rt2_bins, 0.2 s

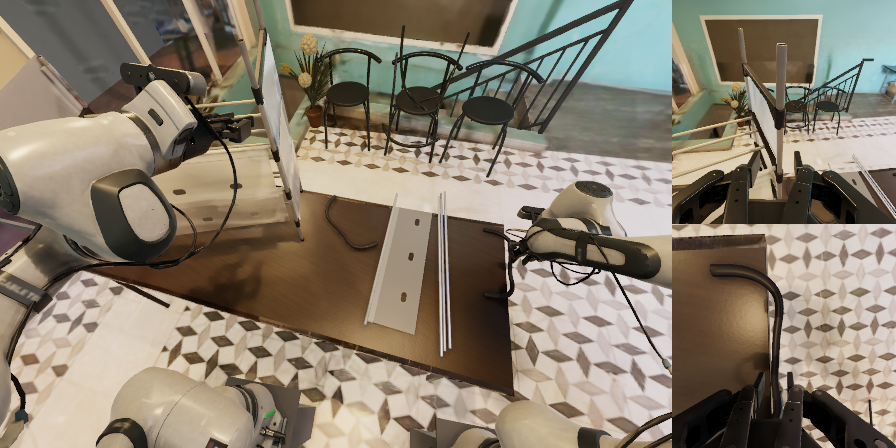R 553 -471 62, -2 -1 -100, -13 -99 1, 31. L 497 296 602, 89 -19 -42, -21 -98 -1, 44. Camera 68 6 912, 54 15 -83, 16 -98 -7

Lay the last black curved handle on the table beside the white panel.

0 128 128 119 128 128 128 152 128 128 128 128 128 128 126
